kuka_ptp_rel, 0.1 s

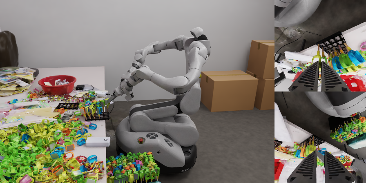R joints -19 -56 -77 -122 -94 39 18, 301 46 154, 49 59 -64, -77 64 0, 26. L joints 50 52 37 -113 106 -56 -19, 381 110 115, 64 -36 -68, 51 86 2, 7. Base. Camera 258 1865 829, -5 -94 -34, -100 5 0

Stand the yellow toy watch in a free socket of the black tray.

L: PTP_REL {A1 0.12, A2 0.00, A3 0.13, A4 0.06, A5 0.27, A6 0.22, A7 0.15}
L: GRIP(3.3)
